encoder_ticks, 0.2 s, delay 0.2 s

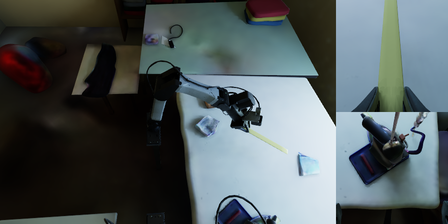R joints -12 77 99 -84 -7 -11, 274 -306 319, 49 2 -87, 2 -100 -1, 98. L joints -9 99 75 -22 13 13, 465 162 166, 63 -33 -70, -46 -89 1, 25. Camera 55 -208 967, 3 52 -85, 100 -6 0
1914,2919,3174,1090,1970,1922,98,1951,3179,2900,1802,2199,2198,25

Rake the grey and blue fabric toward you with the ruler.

1914,2919,3174,1090,1970,1922,98,1901,3331,2947,2037,2141,2115,0
